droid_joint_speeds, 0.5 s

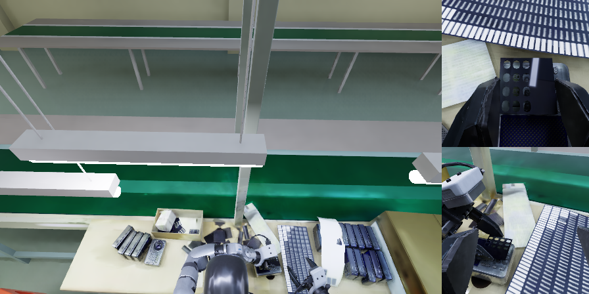R joints 15 -16 -71 -41 24 49 81, 168 -273 157, 88 40 -27, 41 -91 -3, 80. L joints -73 7 -67 5 -68 49 11, 208 -197 54, 10 -77 -63, -98 -17 6, 43. Camera -96 22 1073, 69 2 -72, 3 -100 0

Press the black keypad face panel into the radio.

[0.00, 0.00, 0.00, 0.00, 0.00, 0.00, 0.00, 0.00, 0.05, -0.01, -0.06, 0.05, 0.07, -0.08, -0.04, 0.49]
